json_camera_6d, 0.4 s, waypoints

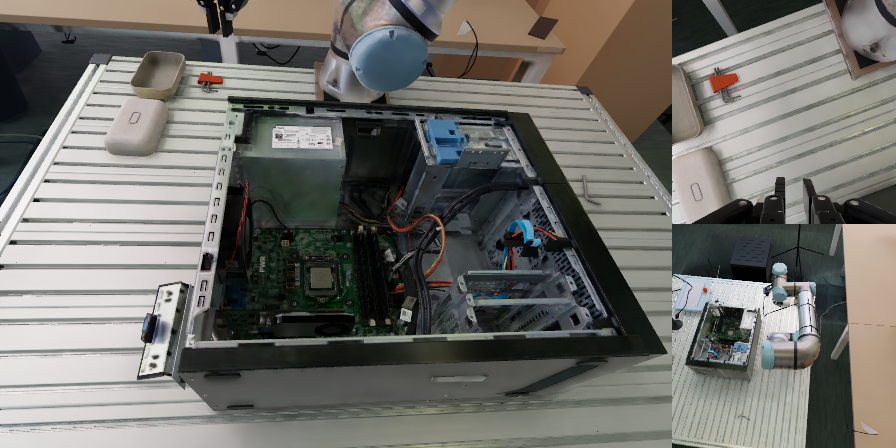R -174 -299 549, -10 59 80, 95 30 -9, 18. Camera 483, 10 -59 -80
{"arm": {"position": [-0.174, -0.299, 0.549], "rotation": [0.294, -0.752, 0.591, 0.950, 0.297, -0.095], "gripper": 0.018}}

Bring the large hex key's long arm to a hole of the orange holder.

{"arm": {"position": [-0.072, -0.194, 0.456], "rotation": [0.173, -0.783, 0.598, 0.979, 0.201, -0.021], "gripper": 0.018}}
